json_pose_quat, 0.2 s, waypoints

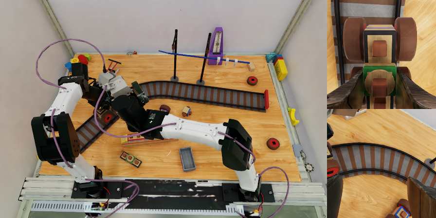R 305 167 250, 91 34 -23, 39 -88 28, 71. L 349 301 104, 37 -38 -85, -61 -79 9, 31. Camera -178 10 953, 51 3 -86, 2 -100 -2
{"right": {"position": [0.305, 0.167, 0.250], "rotation": [0.019, -0.743, -0.249, -0.621], "gripper": 0.071}, "left": {"position": [0.349, 0.301, 0.104], "rotation": [0.128, 0.913, -0.298, 0.246], "gripper": 0.031}}

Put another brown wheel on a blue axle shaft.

{"right": {"position": [0.304, 0.169, 0.246], "rotation": [0.019, -0.743, -0.255, -0.618]}, "left": {"position": [0.361, 0.307, 0.093], "rotation": [0.094, 0.907, -0.317, 0.261], "gripper": 0.018}}
